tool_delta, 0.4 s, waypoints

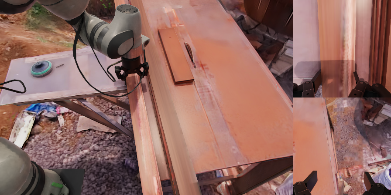R 673 342 475, 0 89 46, 100 2 -4, 88. L -63 714 593, 0 100 -1, 99 0 17, 64. Camera 726, 0 82 58, 100 0 0

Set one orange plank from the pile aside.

L501500500500501500524
